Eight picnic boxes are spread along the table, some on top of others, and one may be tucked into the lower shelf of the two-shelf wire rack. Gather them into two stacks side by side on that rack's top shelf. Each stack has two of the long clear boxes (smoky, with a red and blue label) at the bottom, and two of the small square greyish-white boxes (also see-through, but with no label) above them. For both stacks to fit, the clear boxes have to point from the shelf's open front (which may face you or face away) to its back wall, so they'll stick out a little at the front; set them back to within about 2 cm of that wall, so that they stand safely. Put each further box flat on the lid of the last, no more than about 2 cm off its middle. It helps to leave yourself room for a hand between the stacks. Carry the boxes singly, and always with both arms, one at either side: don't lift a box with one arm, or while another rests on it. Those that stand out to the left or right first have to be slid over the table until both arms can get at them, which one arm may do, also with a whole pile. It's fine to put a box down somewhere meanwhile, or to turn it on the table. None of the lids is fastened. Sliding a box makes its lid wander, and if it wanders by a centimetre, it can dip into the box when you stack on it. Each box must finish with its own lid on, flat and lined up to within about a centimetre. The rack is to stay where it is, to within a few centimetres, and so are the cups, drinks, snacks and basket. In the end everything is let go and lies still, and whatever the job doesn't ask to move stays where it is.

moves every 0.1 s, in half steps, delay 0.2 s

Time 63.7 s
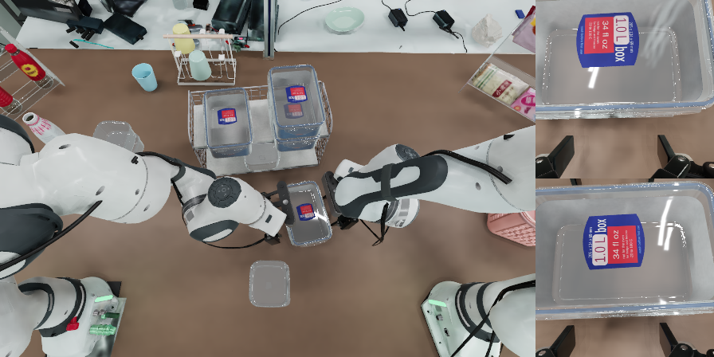C566 R542726314467594493480500598088e604570271 L501726305534594506519500402087e408583277

hold
hold
hold
hold
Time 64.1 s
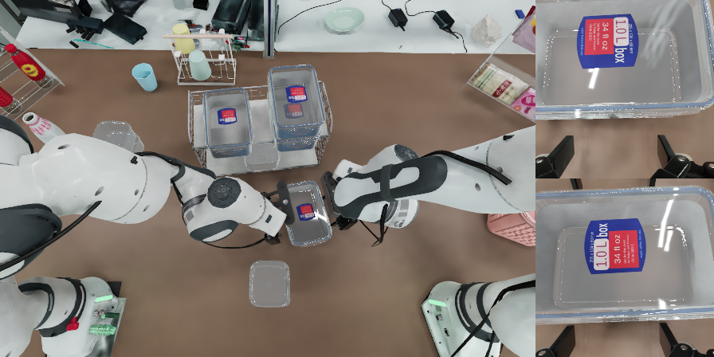C566 R541726314467594493480500598088e604570271 L501726306534594507519500402087e408582277

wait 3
L515500510500498500500
L528500520
R487500505 L532504517
R476500509 L525506508
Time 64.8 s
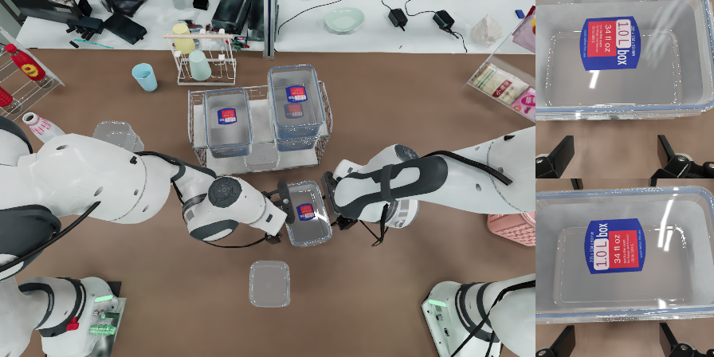C566 R541725314467594493480500598088e604570271 L502725307533594507520500402087e408583277

R472502507 L519504502
R479504501 L520500505
R483504499 L520502505
R478502496 L524502505
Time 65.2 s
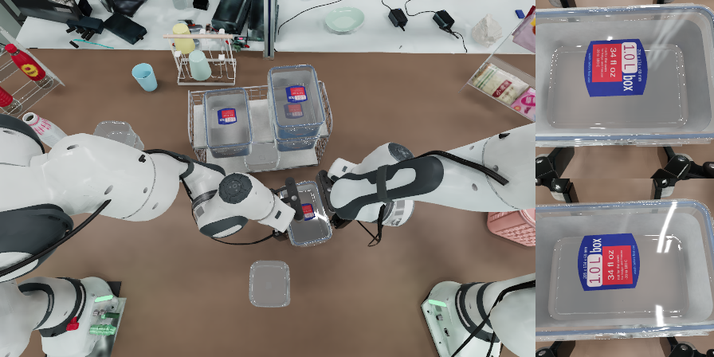C566 R537725315467594493480500598088e603571272 L507725308533594507520500402087e410585278

R478478496 L522476504
R476452495 L521450503
R454410489 L499408497
R433386482 L477384491
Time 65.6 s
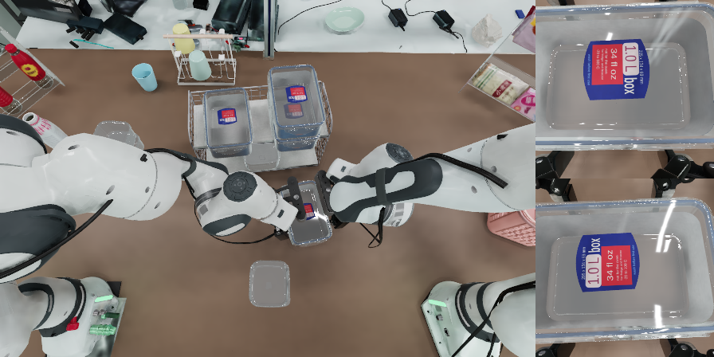C566 R537724315468594494480500598088e604570270 L507725309531595507520500402087e409583277

R412378476499502502500 L456374486500502496500
R406382473 L450376485501504494500
R402384473498504504500 L447380486501504494500
R402384473 L447378486501504494500
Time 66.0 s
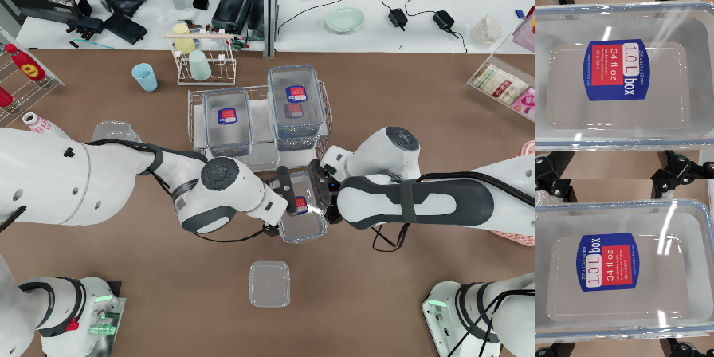C566 R528703313468594494481500598088e610565254 L497703307531595507519501402087e393571268

R404382474499502502500 L448376484498504495500
R402382473499502502500 L448376484499504493500
R401382475 L447376486501504494500
R401382475498502504500 L447378486501504494500
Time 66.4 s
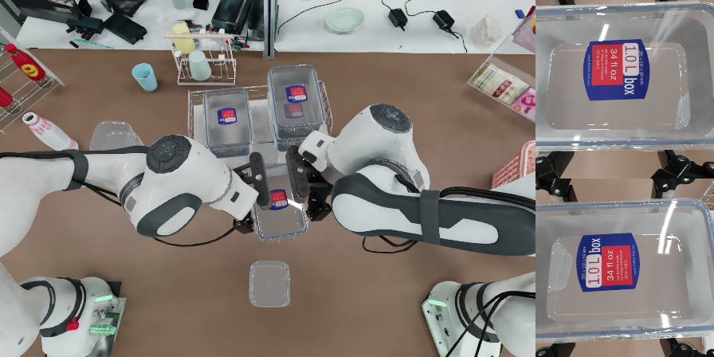C566 R512680309468594495483500599088e614563244 L482680303531595505517500401087e372563248

R402382487498504504500 L447378499500504496500
R401384499 L446380512501504494500e436522430
R408406545498502504500 L454402555e474510470
R417426582 L462422590502504496500
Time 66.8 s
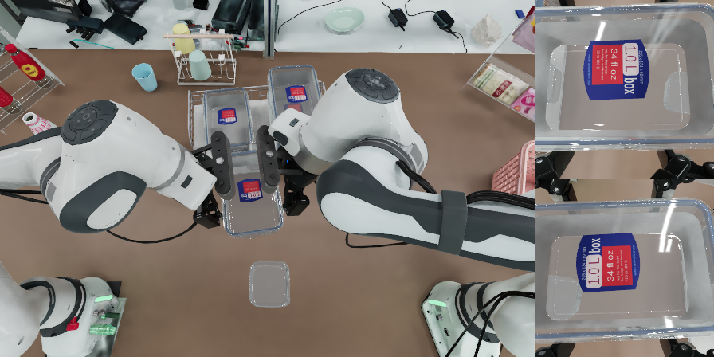C566 R497656306468595496486499599088e613564245 L466657302532595505515500401087e354564230

R438462617498502504500 L483460625
R452482623 L496482633
R462492626 L507494634
R461492628498502504500 L506492636
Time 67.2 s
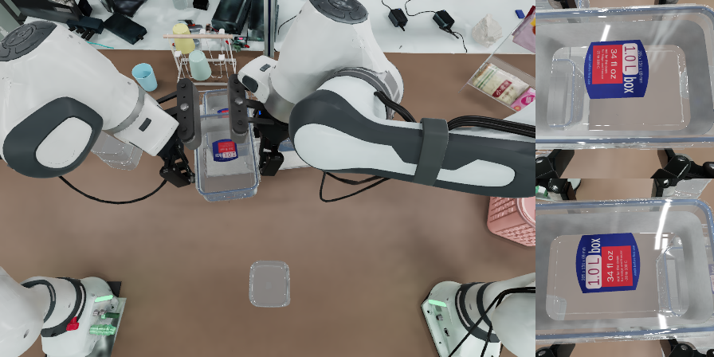C566 R486645325468594496487500599088e606567261 L456644321532595505513500401087e353565230

R462492622 L506492631500502496500
R463494615 L508496623
R467512588 L512514596
R469530565 L515530571
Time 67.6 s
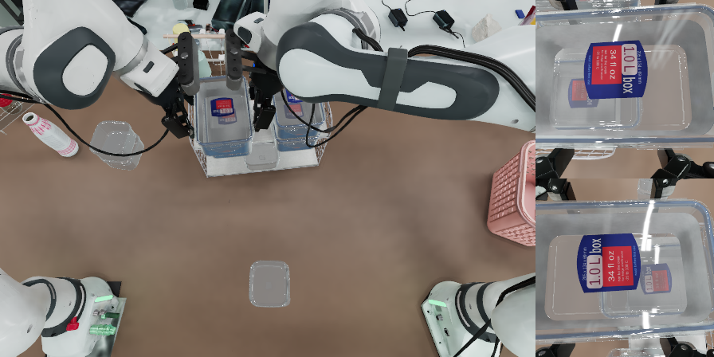C566 R483645352467594496489500599088e599576280 L453645348533594504513500401087e363562247

R473542529 L517538535
R475536510 L519534516
R478516496 L521514501
R478504496 L523502502
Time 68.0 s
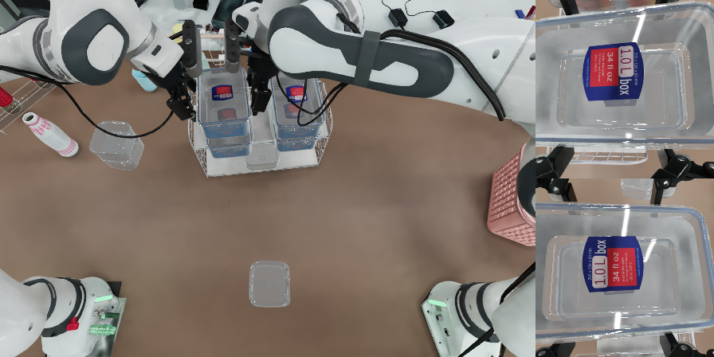C566 R482651364468595495489501599088e594585290 L451652361532595503512499401087e368563258

R479494497 L523492502
R480496495 L523494502
R478498494 L522496500
R478498494 L522496500
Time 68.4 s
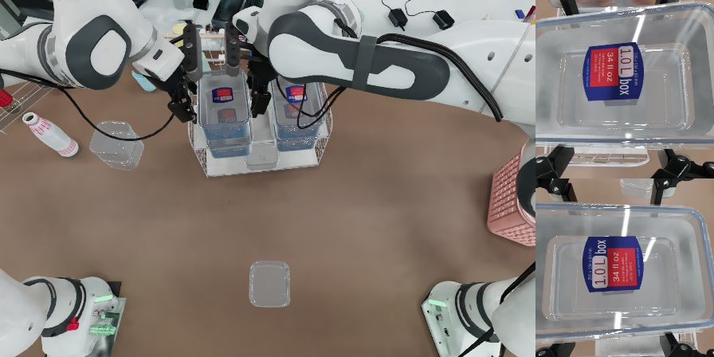C566 R481653365468595496489501599088e594584289 L451653361532595504512500401087e368563258

R478498494 L521496501
R478498494 L521496501
R478498494 L521496501
R478498494 L521496501
R478498494 L521496501
R478498494 L521496501
R478498494 L521496501
R479496492506500505500 L522492500508502497500
R480492491514500507500 L523490498514502498500
R480494491519500507500 L522492495519502498500
R478498490517500506500 L522496495519502498500
R478506496511500505500 L521502501512500497500
R478510496 L522506500
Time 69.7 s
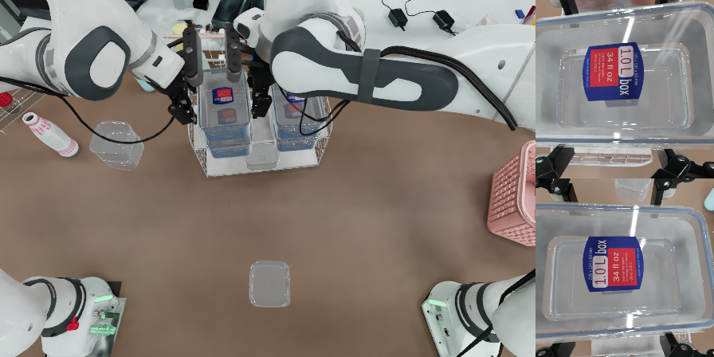C566 R482652364467594504489492599088e596581286 L451652361532594512512509401087e367562255

R478510496 L522508500
R478512496 L521510501
R479514497 L521510501
R479512497 L521510501
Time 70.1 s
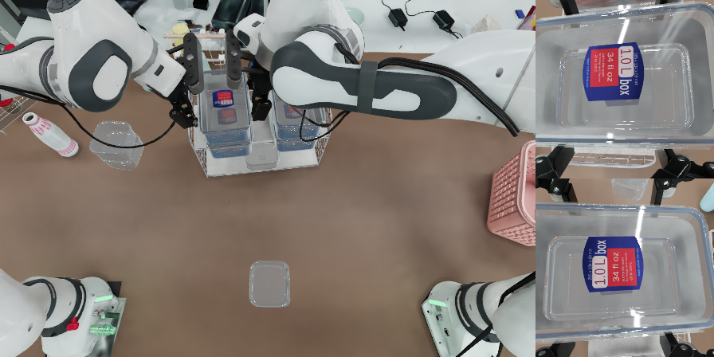C566 R482654364467594507489489599088e596580284 L451654361531594515512512401087e367562254

R487506498 L513502500
R496502498 L504500500
R503500499 L496500498
R512500499 L488500497
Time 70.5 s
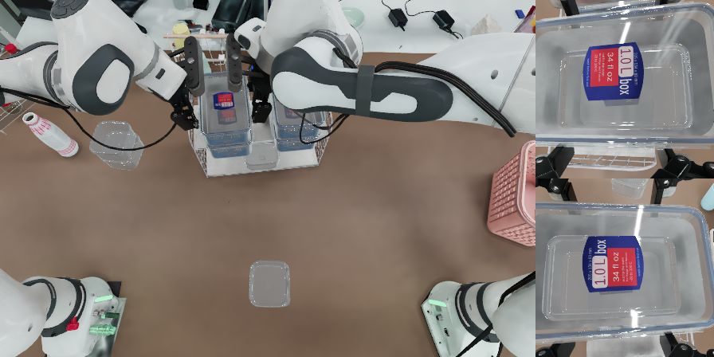C566 R482656364466594507489488599088e596580284 L451656361532594515512512401087e367562254

R513490500 L486490496
R509480500 L493480497
R506468496 L495468496
R509464495 L490464498
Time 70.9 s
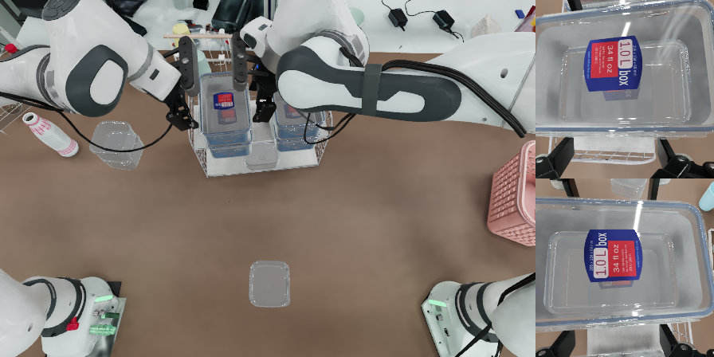C566 R484655364465593508489488599088e598578283 L449655360533593516512512401087e365562252

R512456494 L486458496
R512454494 L486456493
R515454483504498497500 L485464480498498508500
R517456473507500494500 L479474470497496512500
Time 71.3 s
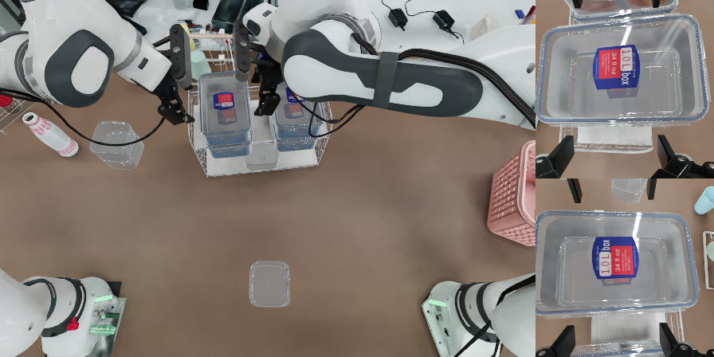C566 R486646363465593508489488599088e600576280 L447647359533593516512512401087e363562249

R518468453513502491492 L482500458498492519500
R516480443519502487492 L482522454499490520500
R515496441523504489487 L488540450501490521500
R515498445522504491494 L491540454502492519500
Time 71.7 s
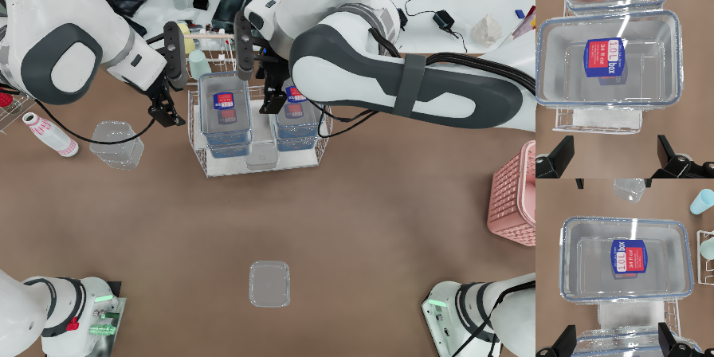C566 R490638356470594514489482598083e603571272 L443644352523596515515512402087e361562243

R519506451524504491488 L491540458502492519500
R515508454524506491493 L495542460505492518500
R513516455525506494487 L498542462508492515493
R515520459524504496493 L500544462512492512493
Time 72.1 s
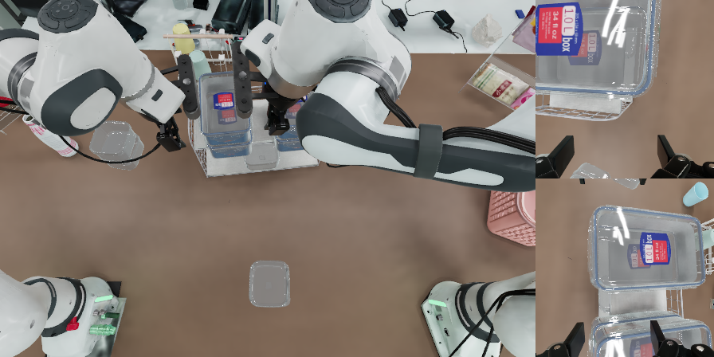C566 R493637345478593530489467594069e607566259 L441652342508598517519515403087e361562239

R515526463526504497487 L505548467513494510489
R515532465526504497492 L509550471515494510495
R513540468525504499486 L514550476518496509489
R514542476524502500492 L516552476519496507494
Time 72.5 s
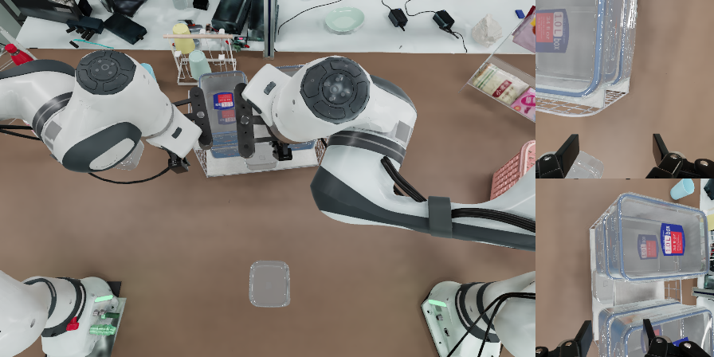C566 R496641336483587547491451587054e611564249 L442661334498597524523524406077e362563235

R514548480525502503487 L516554481520498505488
R513550482525502503492 L518554484522498504494
R513558486525500503487 L525556485523500502487
R512558488524500505492 L525556485523502502493
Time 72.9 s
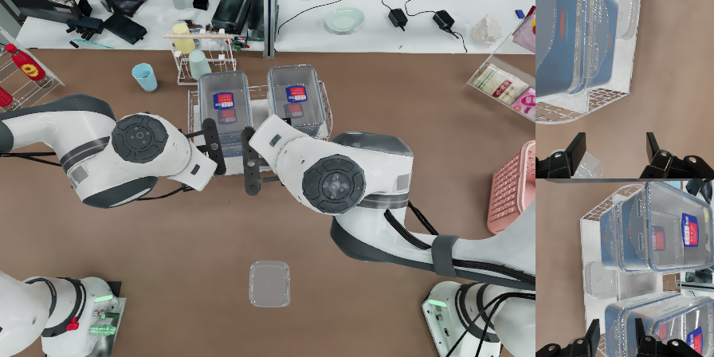C566 R500650331484577561493437577039e612564244 L444671329493593537524538410064e366563234

R512562493523498507488 L524554487523502502487
R510564494522498506493 L526552488523502502493
R510564498519498507490 L528548487523504502487
R512562499517496506495 L528546489523506502493
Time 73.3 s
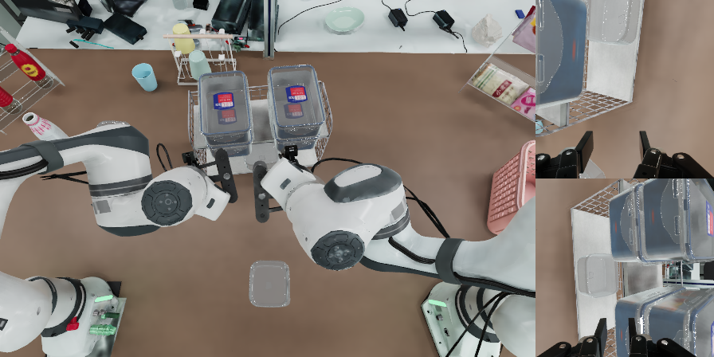C566 R503663328482565574494424565024e611564243 L448682326491585552522553418049e372564235

R514562502514494507493 L528540491522508500488
R515564505510494507500 L528536493522510500494
R515564511505492509500 L526528501521512497489
R515562516500490509500 L525524508520516496494
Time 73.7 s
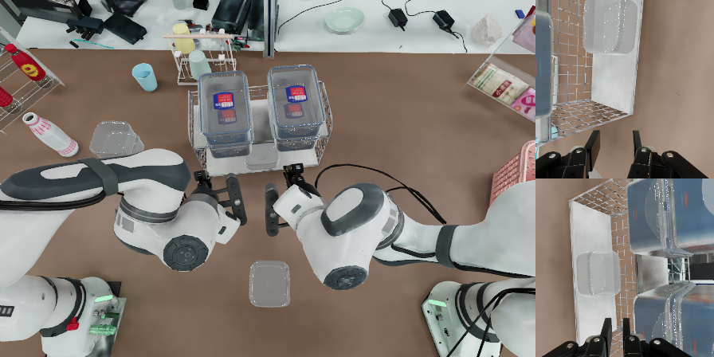C566 R507675328478555580496417556014e608565249 L453690324493574566517566427035e378564241

R519558525496488509500 L521524517516518494491
R519554529491486509500 L518526522514518493500
R521548530494486508500 L517524526512516493493
R522544528497488505500 L514522527512516493500
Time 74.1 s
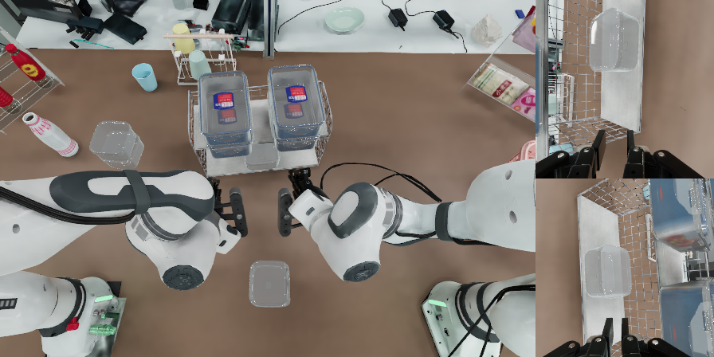C566 R511687332470554578497417556013e606566258 L457695326503564577512576436024e381564253

R518538522500492504500 L512518526510516494493
R517534521503494504500 L510520525510516494500
R517530519504494502500 L509518522509514495495
R518530518504494502500 L508518520507512494500
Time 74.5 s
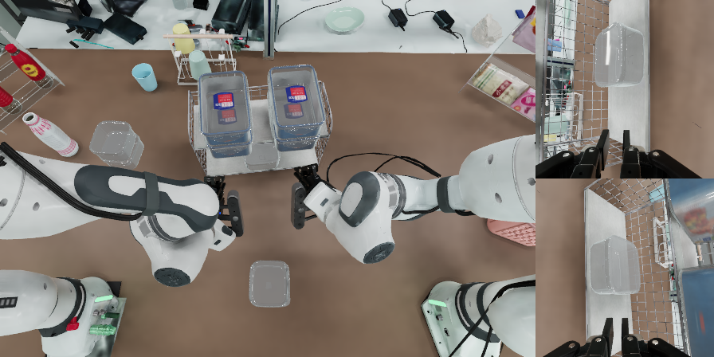C566 R516695338462554575496418557013e605568265 L460698332514557581508581442017e381566267

R514522518 L507514517504510495500
R511520514504496502500 L506512516504510497500
R508516511 L506512512504508497500
R509516509504498502500 L505512509504506497500
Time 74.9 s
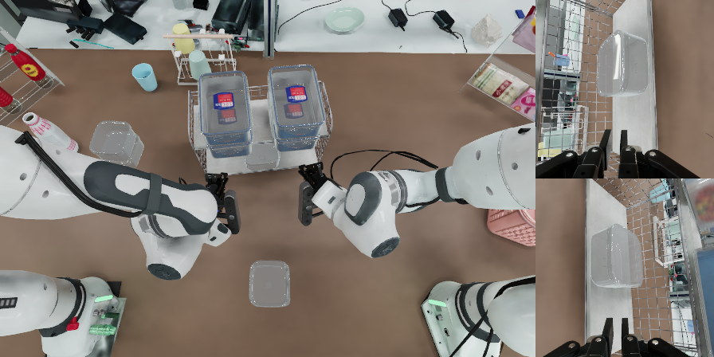C566 R519700342460551576495416554013e605570270 L461701336523552583506584446013e380569275

R505510504 L503506504
R498506499 L501504498
R497504496
hold
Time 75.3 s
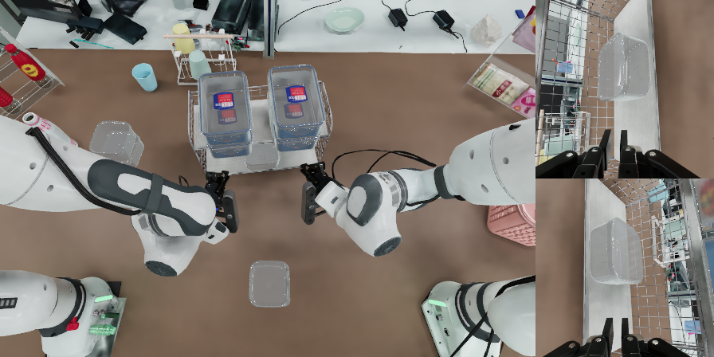C566 R521702344459549576495415552013e605571273 L462702338527549583506585448013e380570279

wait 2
R490516517 L505516518
R482530538498498499500 L509528537
R472546560 L516546561
R469548565498496499500 L519552567499498502500
R465542559 L524546562
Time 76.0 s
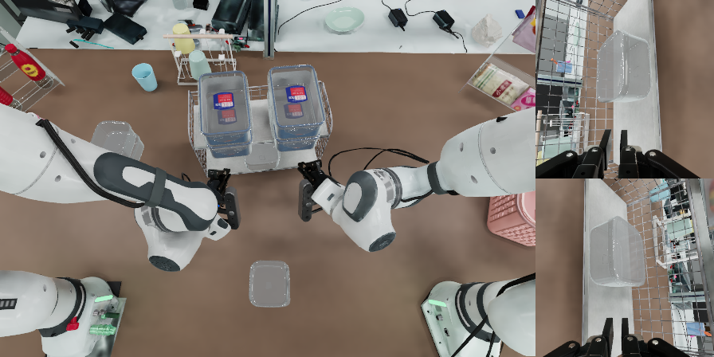C566 R519706348458550576495415553013e604574279 L463706343526549583506585448013e380574285

R468540553 L523540555
R471534548 L521532550
R470530544 L519530549
R472524535 L520526541
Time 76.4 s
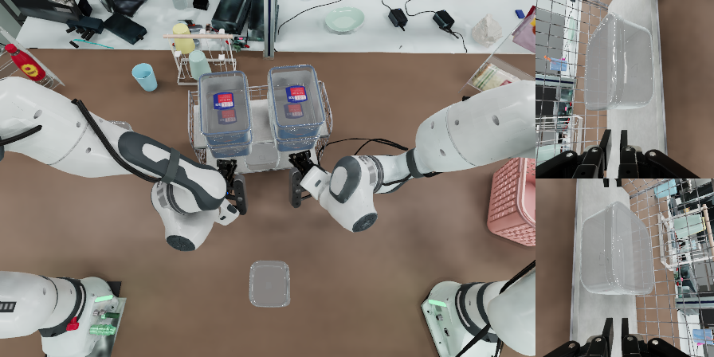C566 R513714360457550575495415553013e601584292 L466714355525550583506585448013e382584300

R475522530 L517524535
R480514515 L517514519
R482506505 L519508507
R481500498 L521502501
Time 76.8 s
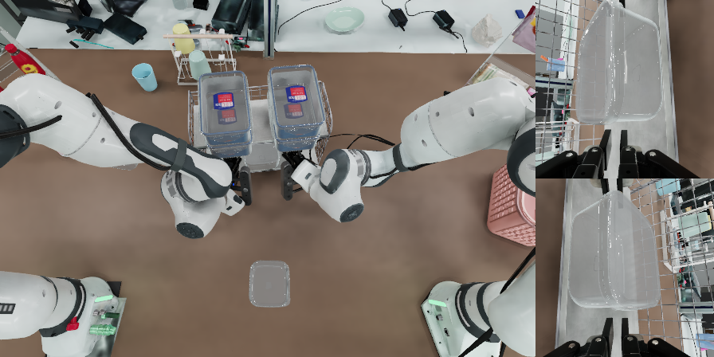C566 R508719367457550575495415553013e599590299 L469719363525550583506585448013e383590306

R481500498 L519502502
R481504498 L517504506
R473502496 L526504501
R474496494 L525498499
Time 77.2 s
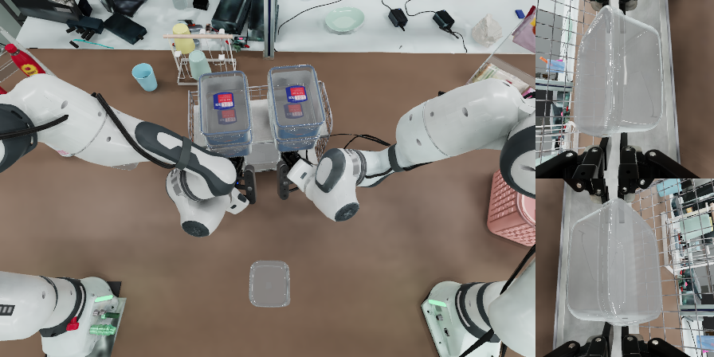C566 R505719367458550576494415553013e598592300 L472719363525550583506585448013e384591307

R475490492 L524492496
R475478482 L525480485
R478468472 L527470475
R482468445 L529470448
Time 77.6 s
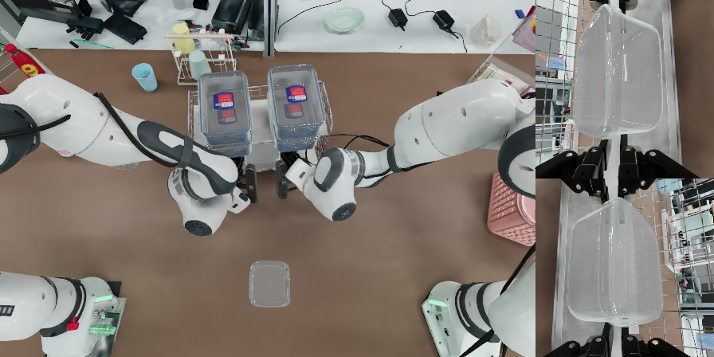C566 R505719367459551576494416553013e598591299 L472719364523550584506585448013e385591306

R484476426 L532478429
R483480414 L532482418
R480478415 L529480421
R471470413 L520474416
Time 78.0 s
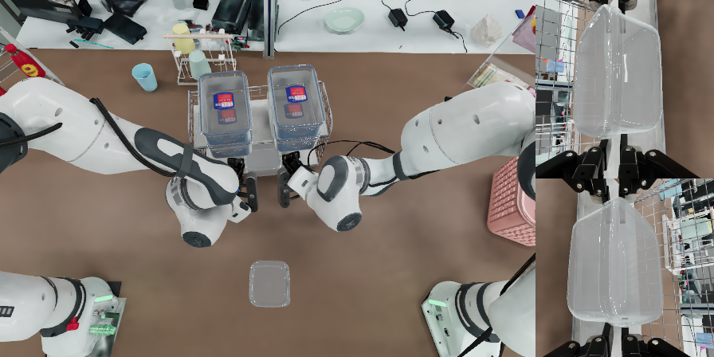C566 R506716357459551575494416554013e598586294 L473716354523550583506585447013e386587302

R462466409 L511468412
R451454403 L501458410
R446450404e484470437 L497452408
R448438413 L497440419
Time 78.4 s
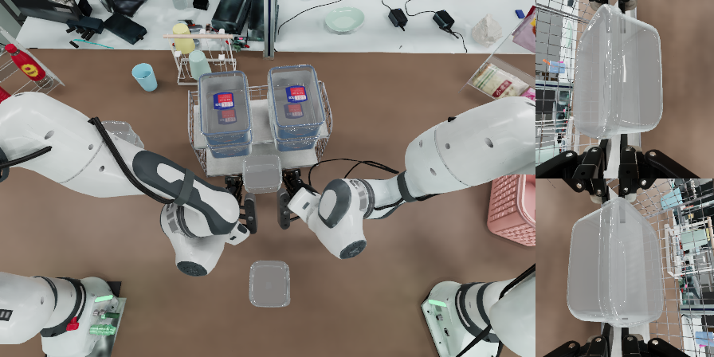C566 R505712341459551576494416554013e597580285 L472712337523550583506585447013e388581293

R450430423 L501432428e475444399
R460424445 L509426449e471448384
R462426458 L514428462
R468424469 L517424473
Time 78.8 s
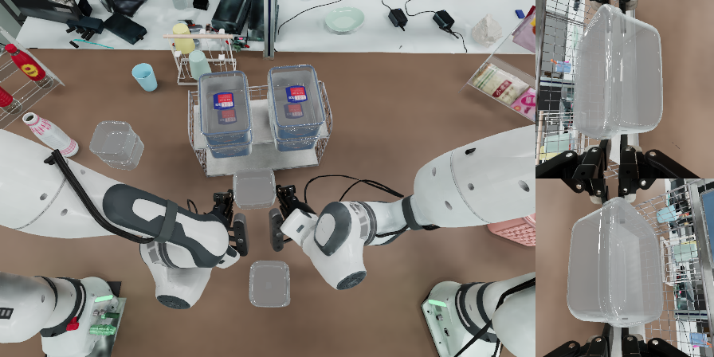C566 R500701325459550576494415553013e597574273 L467701322523549584506585448013e385570273

R469420472 L520420476
R471406477 L522406482
R472398480 L523398484
R473386483 L523388484
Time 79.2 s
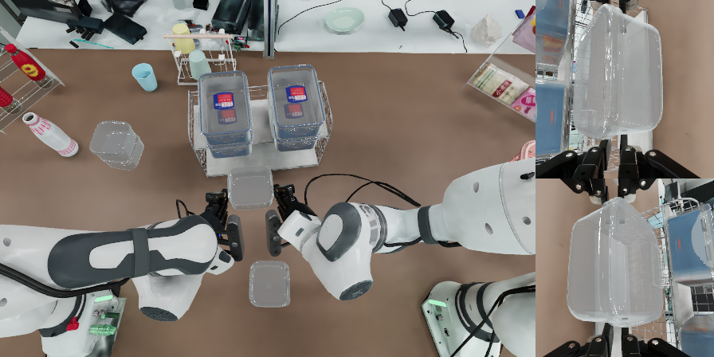C566 R498687321459550576495415553013e602568260 L465687318523549584506585448013e379565238

R473384478499494502500 L522386482
R471380477499494502500 L522382482
R470382475499494502500 L521382479
R470382475497494501500 L521384479
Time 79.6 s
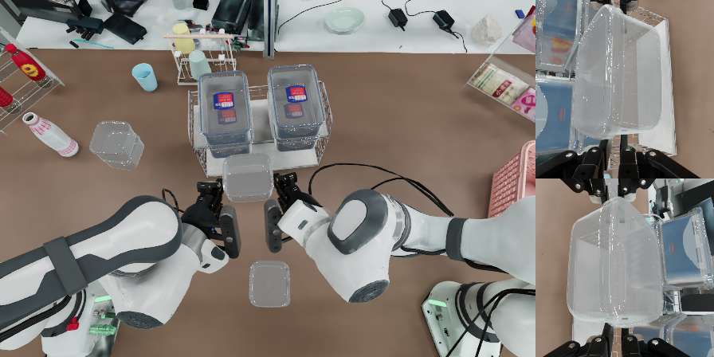C566 R498666320460550577495415552013e611564242 L465666316523549584506586449013e367570214

R470380475496494503500 L521382479
R468382483496492503500 L519384487
R468384489498492504500 L518386495498506499500
R458410522497492501500 L508412530496506498500
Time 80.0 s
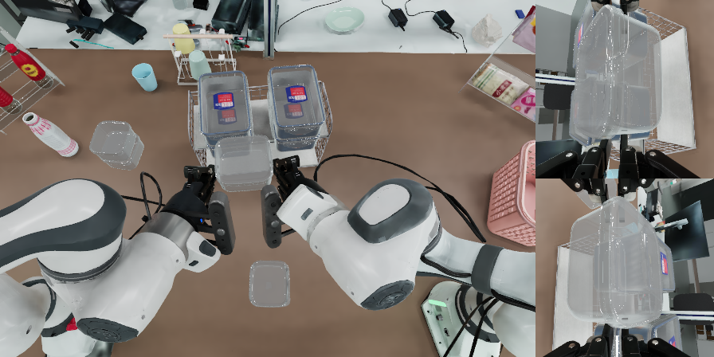C566 R497643319460549577495415552013e619564229 L464643315523549584507586449013e351572211

R452430550497494501500 L501432558498506499500
R445466578496494503500 L495470586498506499500
R446486585496492503500 L496488591
R449496584499492502500 L498500592499506497500
